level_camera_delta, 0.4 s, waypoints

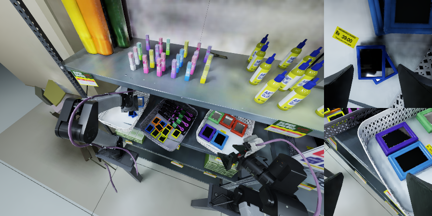R 297 550 191, -37 34 86, 92 0 40, 87. L -208 659 502, -6 84 54, 99 -1 12, 59. Camera 700, 0 79 62, 100 0 0

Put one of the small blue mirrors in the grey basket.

R498509499500498500499 L495520499497499501501
